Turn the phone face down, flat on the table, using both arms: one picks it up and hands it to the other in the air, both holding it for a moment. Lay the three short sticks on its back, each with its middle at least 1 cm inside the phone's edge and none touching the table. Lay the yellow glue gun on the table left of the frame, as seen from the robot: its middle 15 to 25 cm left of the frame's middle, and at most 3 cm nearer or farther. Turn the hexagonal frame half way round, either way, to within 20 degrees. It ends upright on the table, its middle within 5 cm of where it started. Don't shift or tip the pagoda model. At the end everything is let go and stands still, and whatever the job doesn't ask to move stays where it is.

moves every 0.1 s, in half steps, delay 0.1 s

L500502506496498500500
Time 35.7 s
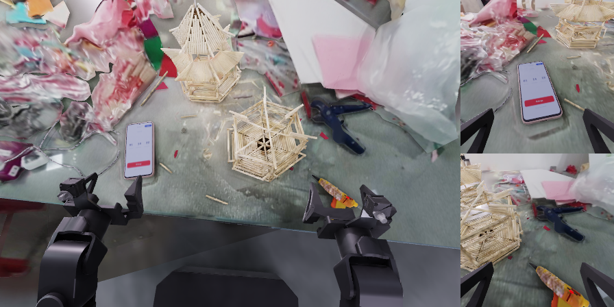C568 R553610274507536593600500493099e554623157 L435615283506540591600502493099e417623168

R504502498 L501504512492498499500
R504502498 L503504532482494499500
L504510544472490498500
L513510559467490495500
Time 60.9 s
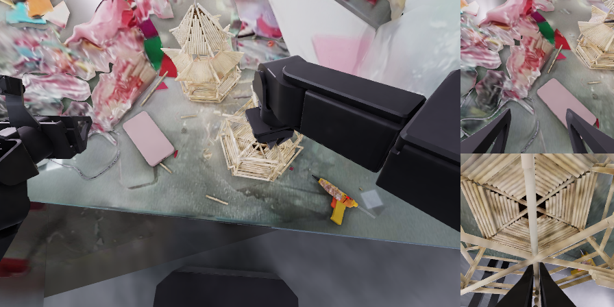C568 R522611296505598480595501530007e560528250 L420593307503561579600500496061e374587211

R537494515502454496500
R538498521504456496500
R538498523504458498500
R538496525504456498500
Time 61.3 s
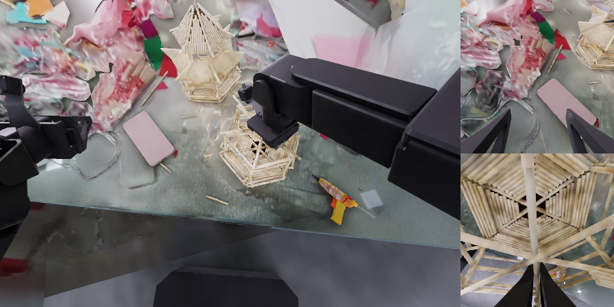C568 R525611297514598483573502568007e560526250 L420593307503561579600500496061e374587211

R538496527502458498500
R534496529504458498500
R529496532504456498500
R522496528502456498500
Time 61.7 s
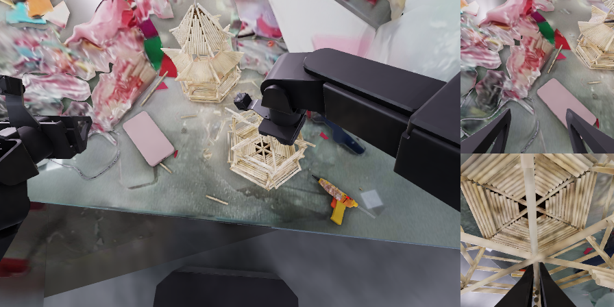C568 R530611300518598489546502589007e559526250 L420593307503561579600500496061e374587211

R515496533504456498500
R511496531504454498500
R511496531504456498500e482516505
R511496531504456498500e484518505
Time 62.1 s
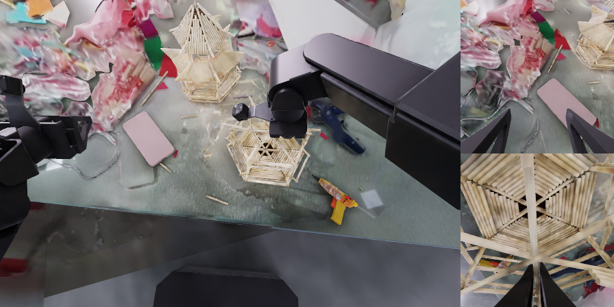C568 R532610304523597497508501600007e555526251 L420593307503561579600500496061e374587211

R494502529500458506500
R491512519498456500500
R485510515498454502500
R483508513496454504500
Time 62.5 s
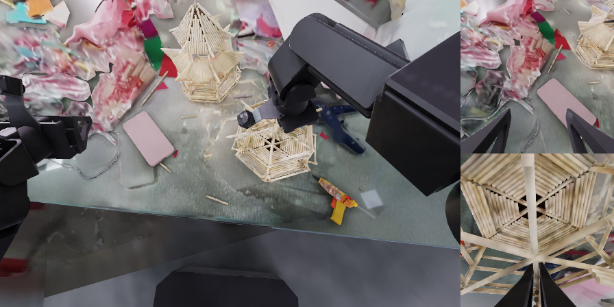C568 R534609310523597507471499596007e551527252 L420593307503561579600500496061e374587211

R481506512496452504500
R470508506496448502500
R474500506500446498500
R483494509502446496500
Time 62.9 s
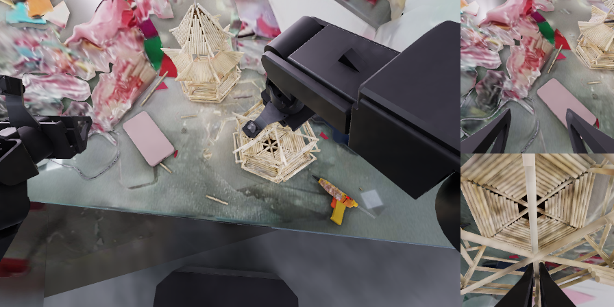C568 R530611313515598514436499577007e548524252 L420593307503561579600500496061e374587211

R491496507500446494500
R492500505500448494500
R488502503500448496500e518500497
R488500501500448496500e530506498
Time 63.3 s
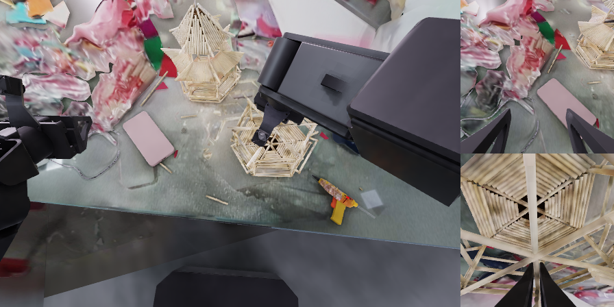C568 R528610316512597520413501549007e546519252 L420593307503561579600500496061e374587211

R477510494495452506500
R490512495496450498500
R498512494498458496500e526512498
R504500500500466498500e536514495
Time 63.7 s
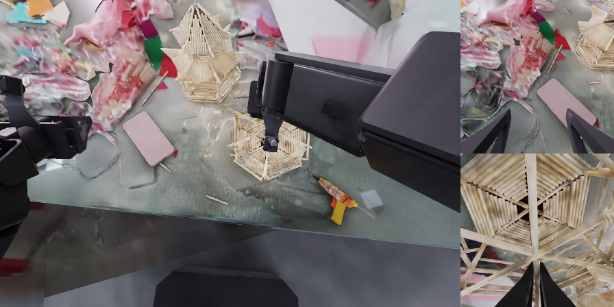C568 R522610317505597522400504507007e550519251 L420593307503561579600500496061e374587211

R500506498498480506500
R501516492498484500500
R497524490496492500500
R505528494e520538500
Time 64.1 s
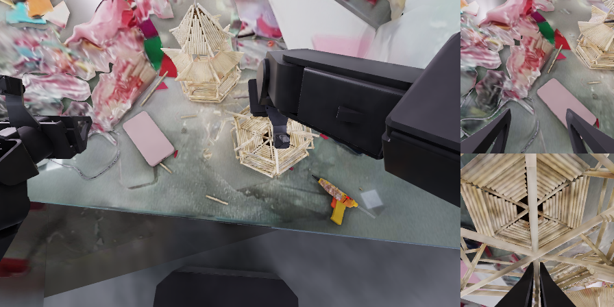C568 R520608317499597523400500494007e554521251 L420593307503561579600500496061e374587211

R510534495e522548500
R501542492496504506500
R510534497
R512532499
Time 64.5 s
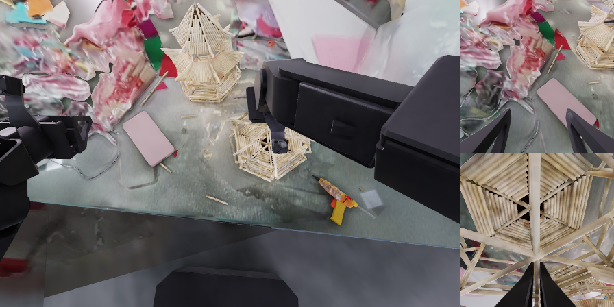C568 R520612316499598522400501493007e555525251 L420593307503561579600500496061e374587211

R512530497
R508526495e508528499
R508522495e508526499
R507520493496504502500
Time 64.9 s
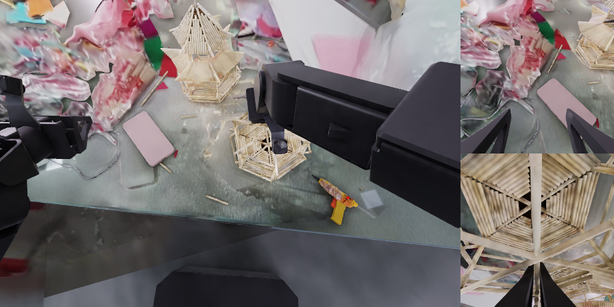C568 R520613317500597523400502492007e556526251 L420593307503561579600500496061e374587211

R514518495496504500521
R514516497496504500521
R512514497498504500513
R508508499
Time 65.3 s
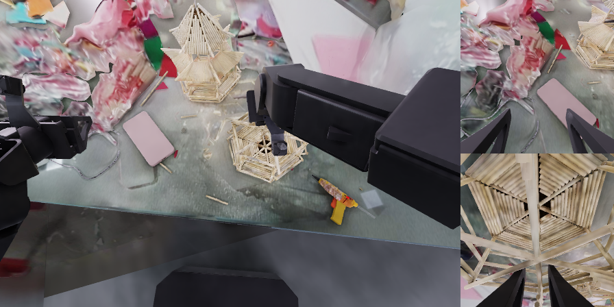C568 R520615317499598522400501493026e556528251 L420593307503561579600500496061e374587211

R504506498
R502506498
R502506498
R502504498
R502504498
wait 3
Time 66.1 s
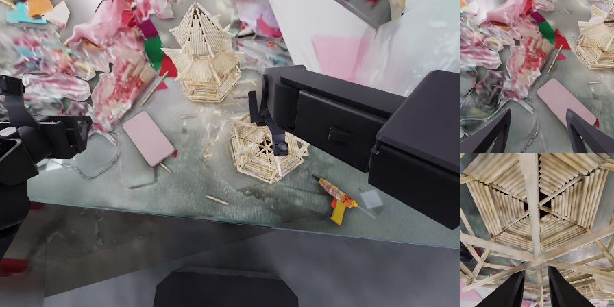C568 R521615316499598522400501494026e557528251 L420593307503561579600500496061e374587211

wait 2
R500490500
R500480500
R498468502
R496456504
R490440505
R491426509
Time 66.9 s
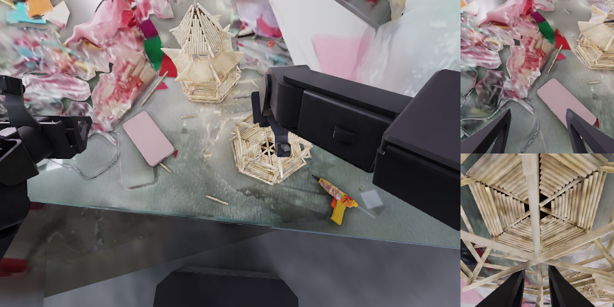C568 R523614315500598519400501496026e558527250 L420593307503561579600500496061e374587211

R496418502506502504500e527458488
R503418492505508508500e541460483
R520434472505520518500
R535446457506534524500
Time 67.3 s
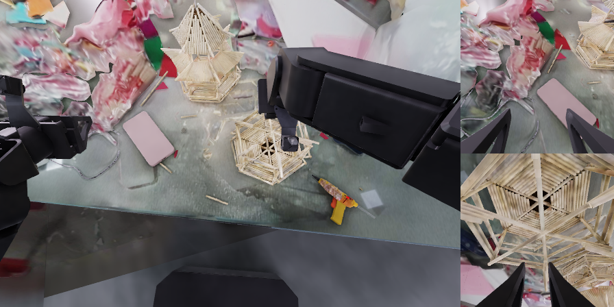C568 R526604313498598520400497504026e565523247 L420593307503561579600500496061e374587211

R542456444506536526527
R539462441506536528527
R531474435504536530516
R531482433502536528500
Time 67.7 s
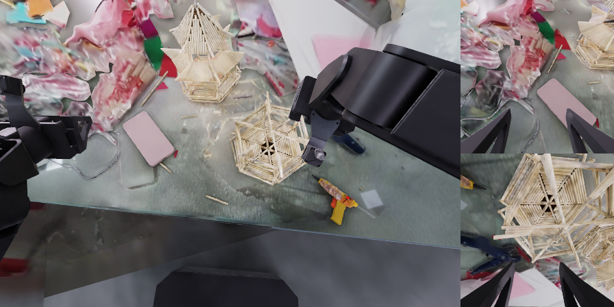C568 R538598303489596525409480537052e586525237 L420593307503561579600500496061e374587211

R531486439504536528500
R532486447506536530500
R532500449506538530500 L506504504
R533508455506540528500 L512508505
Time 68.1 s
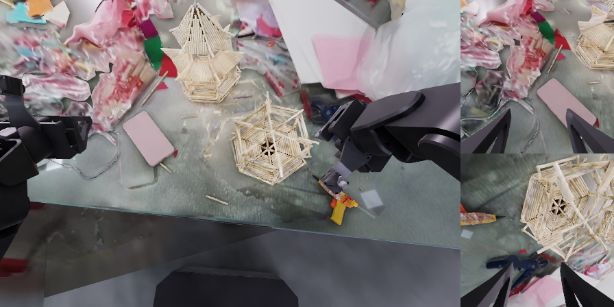C568 R548598291480593531431464562053e603539223 L420593307503561579600500496061e375588212

R518508468498540526500 L527518512
R511502483492540527500e515542465 L543528517
R506496500492540529500e512518473 L562540523
R530506500488544521500 L569540531
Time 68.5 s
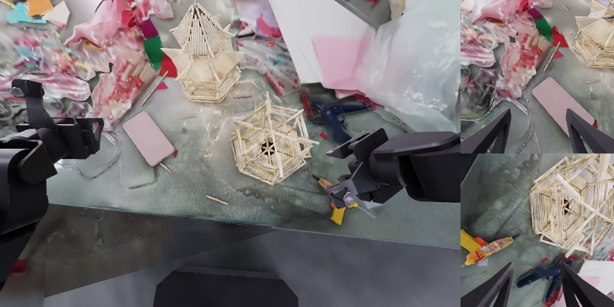C568 R550602282470590533460457581053e610553211 L425598309503561579600500496061e379590214

R534516493486546523500 L575542534
R528520494488544521500 L575546534
R521518492486544523500 L575546534
R521518492486544523500 L575548532
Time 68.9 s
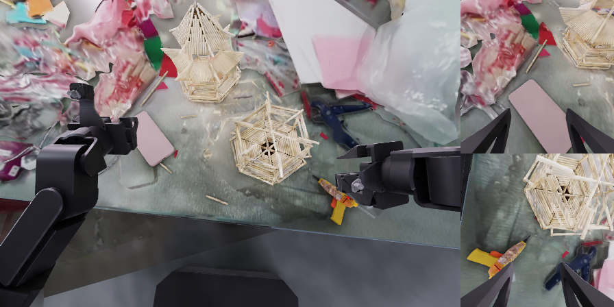C568 R554606279465587533501465594053e613557203 L441608315503561579600500496061e392596220

R521522492488542521500 L573546534
R519522490488542523500 L573548534
R515522491486542523500 L569544533e576516526
R515522489488540521500 L565542531e574512522
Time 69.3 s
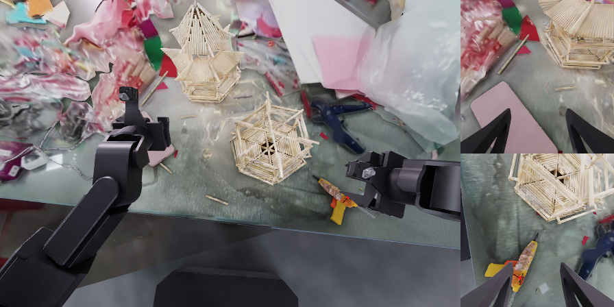C568 R559613277461585535538480590053e616560196 L455618321503561579600500496061e405600225

R509518491490538521500 L556538528
R505518488490534521500 L544528527
R500512494493526517500 L532516524
R498506496495520514500 L532514518
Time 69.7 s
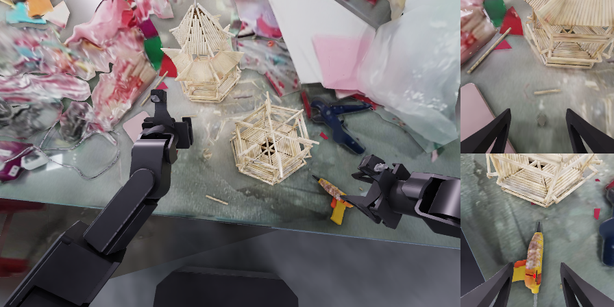C568 R562618274459583538561494579053e617562190 L464625324503561579600499497061e415602227

R496498500499514510500 L525506514
R496494500500508506500 L519502511
R492488505 L511494509
R491486507 L507492507
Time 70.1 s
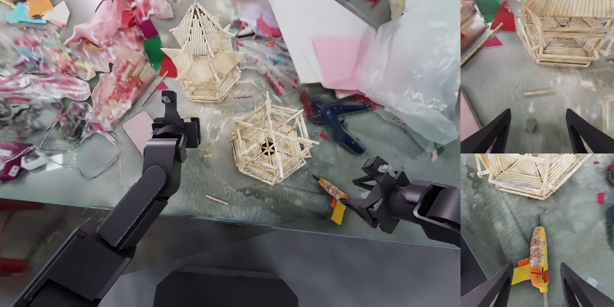C568 R563621273459582539569501573054e617564188 L467628326503562578600499497061e419602229

R491484507 L507488507
R491484507 L507488507
R493484507 L507488507
R493488507 L507488507
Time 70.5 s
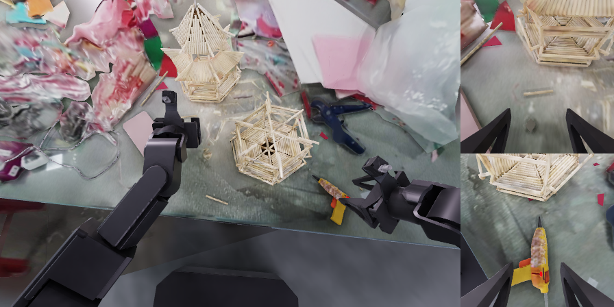C568 R562620273458582539569500573054e618564188 L467628326503562578600500497061e419602229

R496492506 L506492505
R496492506 L506498502
R496496504
R496496502
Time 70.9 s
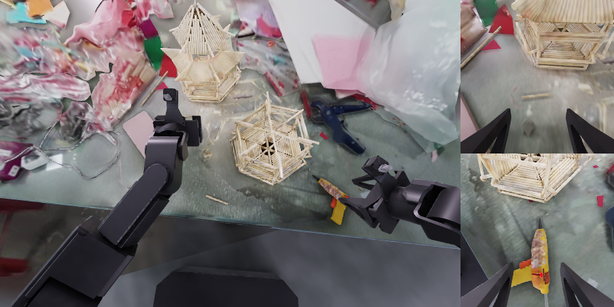C568 R562620273458582539569500573054e618564188 L468627326503561579600500497061e420601230

R498496502
R498496502
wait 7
L499504508
L499510516
L498522530
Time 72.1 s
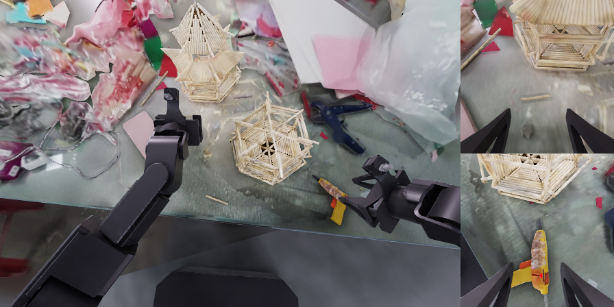C568 R562620273458582540568500573054e618563188 L468627328503561580600501496061e421601230

L497534540
L493540537496496498500
L486540529494494498500
L487536513494496500500
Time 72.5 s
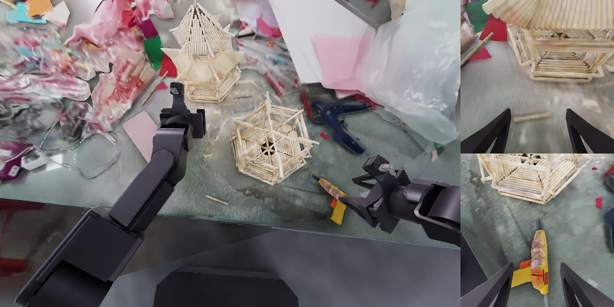C568 R562620273458582540568500573054e618563188 L469631335504560580600501495061e424598234

L490528505
L494518500
L498512498
L498506500
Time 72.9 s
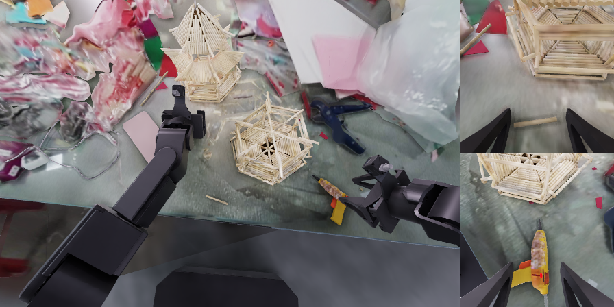C568 R562619273458582540568500573054e618563188 L468636336502561579600502496061e426597235

L496506500
L496506498498498496495
L496506498498498496495
L496506498498498496494
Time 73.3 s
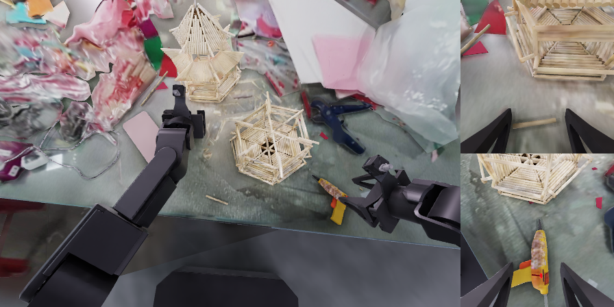C568 R562619273458582540568500573054e618563188 L469636336502561579600502496058e426597235

L496506498498498498494
L496506496498500500494
L498504498500500500494
L498502498500500500494
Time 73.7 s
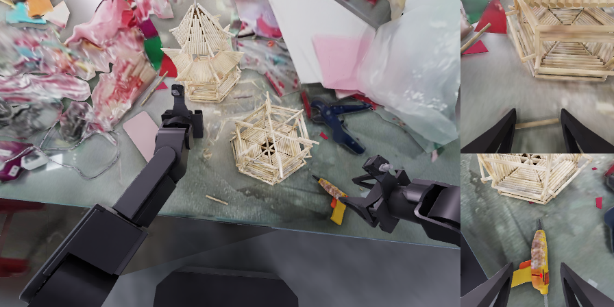C568 R562619273458582540568500573054e618563188 L468636337503561579600501496048e426597235

L498502498500500500494
L498502498500500500494
L498502498500500500495
L500502498500500500495
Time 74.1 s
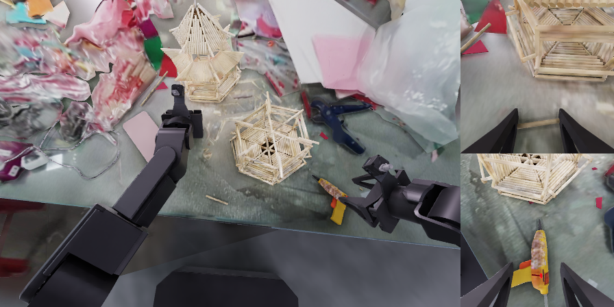C568 R562619273458582540568500573054e618563188 L468636337503561579600501496045e426597235

L500502498500500500507
hold
hold
hold
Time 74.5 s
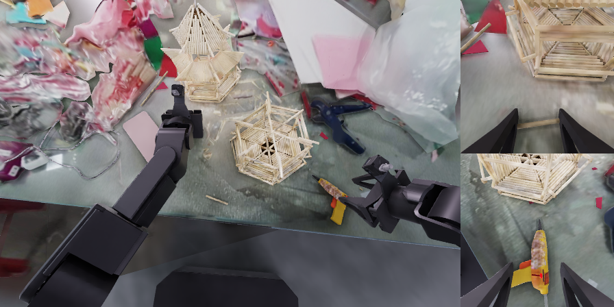C568 R562619273458582540568500573054e618563188 L468636337503561579600501496045e426597235

hold
hold
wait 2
L500488498
L500474498
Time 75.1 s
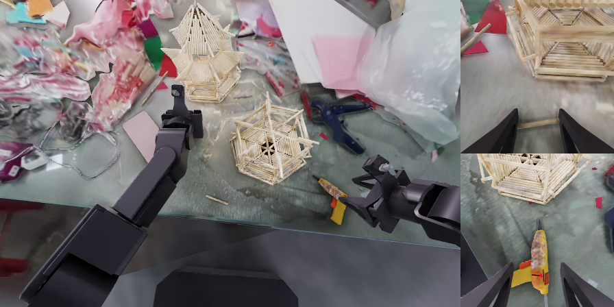C568 R562619273458582540568500573054e618563188 L469636336503561579600500496045e426597235

L496448498
L492422503
L465428483508502501500
L444448458508502501500
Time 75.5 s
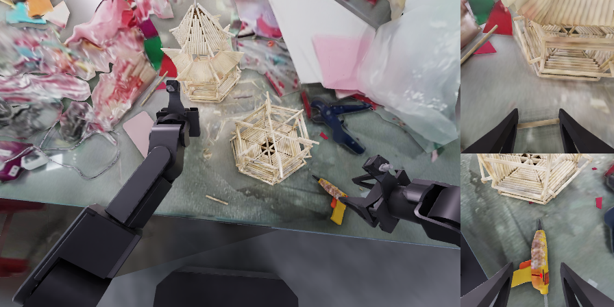C568 R562619273458582540568500573054e618563188 L467629334503564577600499497045e422598234

L403474462506502502500
L382486477
L380476502506498500500
L393472513506498502500e438490477
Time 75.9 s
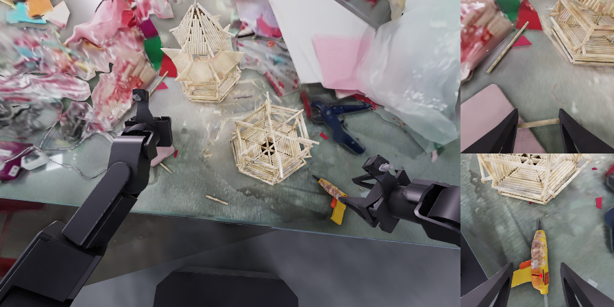C568 R562619273458582540568500573054e618563188 L444627327502563578600500497045e405600225

L431492512
L456512508
L478524504
L482528503
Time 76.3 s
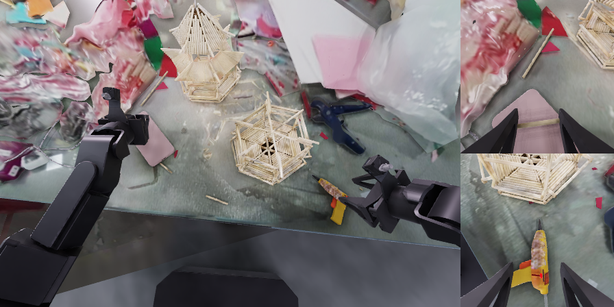C568 R562619273458582540569500573054e618563188 L435628328504561579600500496045e398599222

L488520505
L494512504
L496508504
L496510504
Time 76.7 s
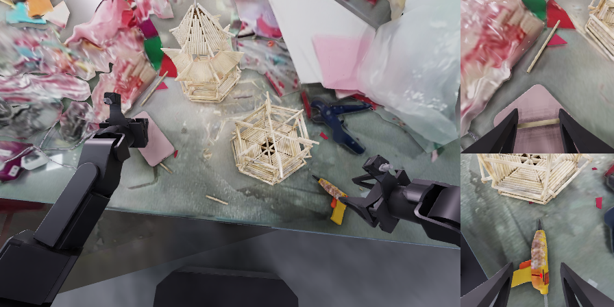C568 R562619273458582540569500573054e618563188 L434631328503561579600501496045e398599222

L498506502500500500515
L500502502500500500515
L500498504500500500509
L500496506
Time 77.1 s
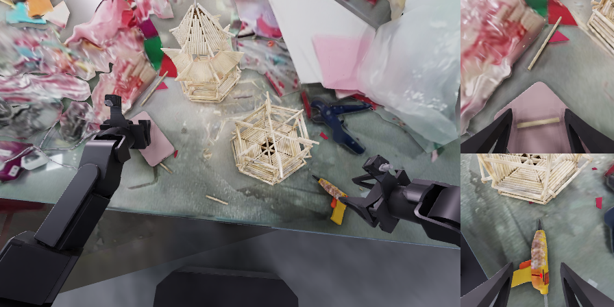C568 R562619273458582540569500573054e618563188 L433632328502562579600501496058e398600221

L500496506
L500494506
L502496504
L502494504
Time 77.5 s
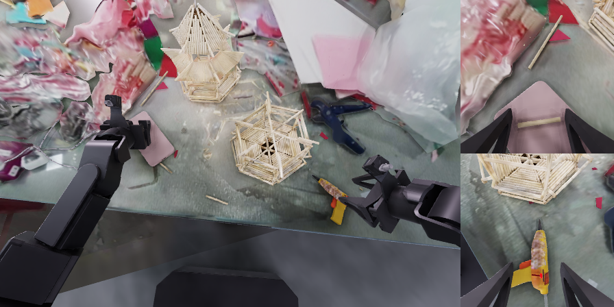C568 R562619273458582540569500573054e618563188 L433633328502562578600501496058e398600221

L502494504
L502494504
L502496504
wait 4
L500486500
L500476500
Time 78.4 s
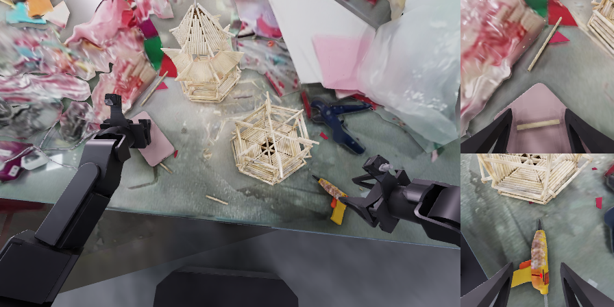C568 R562619273458582540569500573054e618563188 L433632328502562578600501496058e399599222

L513466483502492500500
L523458464502484500500
L559470431502476498500
L580494401500468496500
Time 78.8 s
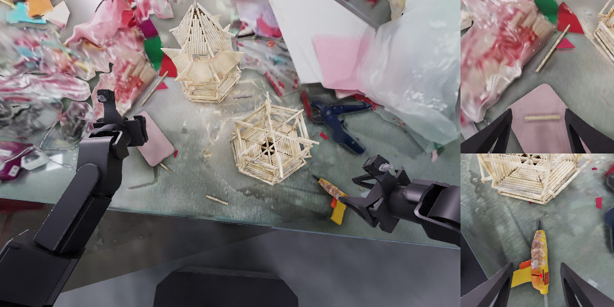C568 R562619273458582540569500573054e618563188 L432626325491562578599502510058e401601221

L603508387495472492495
L595504390496470494495
L577496406500472496494
L573502414498476496494e576532474
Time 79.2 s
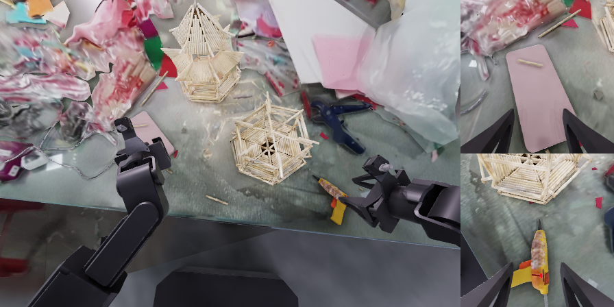C568 R562619273458582540569500573054e618563188 L446625305471564571593501538053e415609217

L556508425496480496494e573532464
L549516438493482493494
L519510456496484498494
L510514473496492498494e543522460
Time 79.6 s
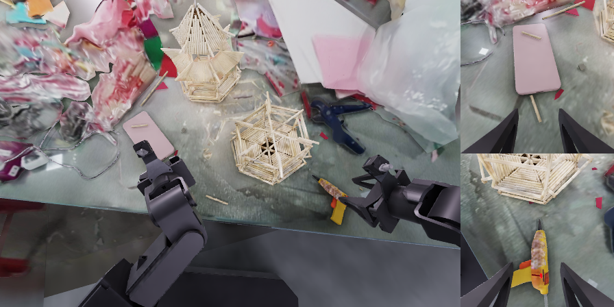C568 R562619273458582540569500573054e618563188 L458624291462566565586499551042e430615212

L497514482498494502494e527518464
L504520480494496496494
L497506492498500502494
L496506496500500502494
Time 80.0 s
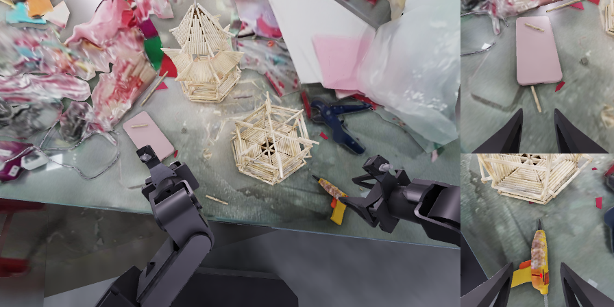C568 R562619273458582540569500573054e618563188 L458625290460567563584499554033e434616209

L494506495500500500495
L496506494
L496506494
L496504496
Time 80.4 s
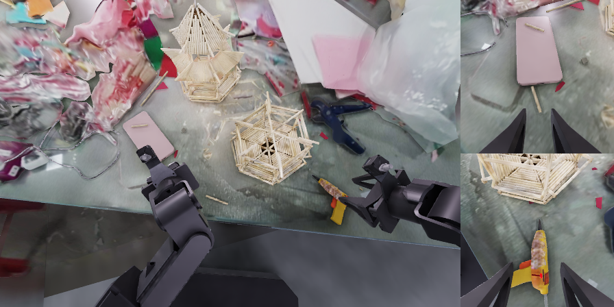C568 R562619273458582540569500573054e618563188 L458625290460567563584499554027e434616209

L498504496
hold
hold
hold
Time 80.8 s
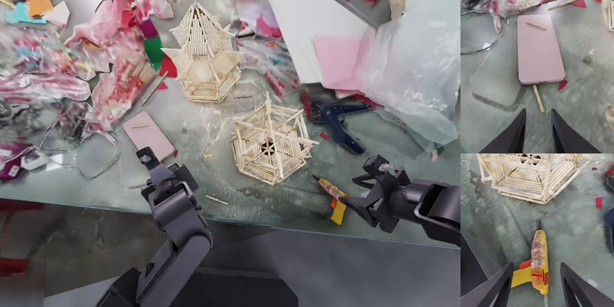C568 R562619273458582540569500573054e618563188 L458626289460567563584500554027e433617208

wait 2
L495510510
L489520519
L480530530
L479540540
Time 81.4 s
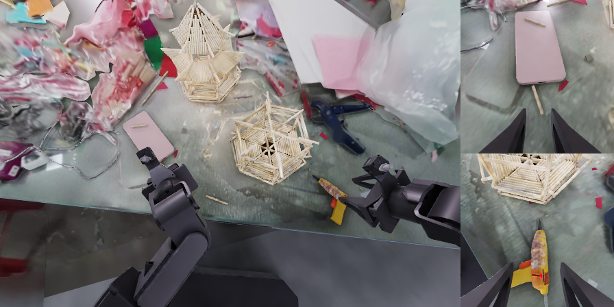C568 R562619273458582540569500573054e618563188 L457630291462567563585498553027e433617208

L484528531
L489518519
L495510510
L496506506
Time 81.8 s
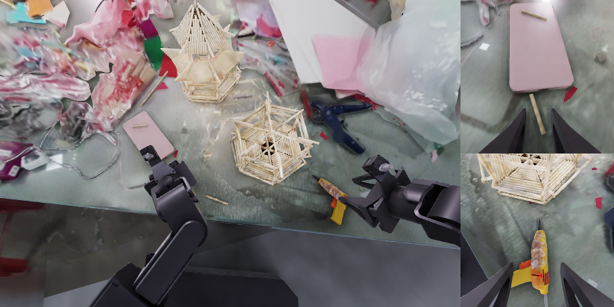C568 R562619273458582540569500573054e618563188 L455636294461566564585499553027e432616209

L498506506
L498504504
L498504504498500500495
L498502504498500500495
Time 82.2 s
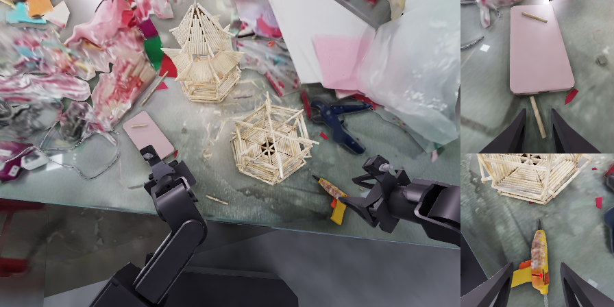C568 R562619273458582540569500573054e618563188 L454636295460566564585499553025e432616210

L500502504498498500494
L498504502498498500494
L500504502498500500494
L502504502498500500494
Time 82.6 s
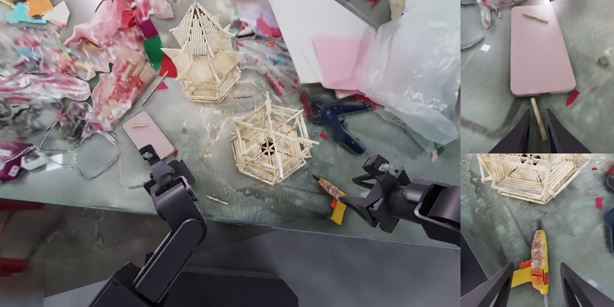C568 R562619273458582540569500573054e618563188 L454636295460566564584499554017e432616210

L502504502498500500494
L502504502498500500495
L504504502498502500495
L504502500498502500495
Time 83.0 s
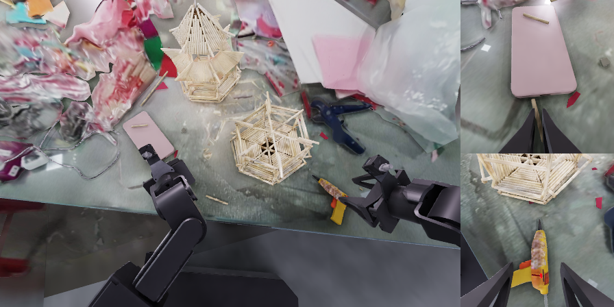C568 R562619273458582540569500573054e618563188 L453636296460566564584500554004e432616210

L504504500
hold
hold
L502502500500500500507
hold
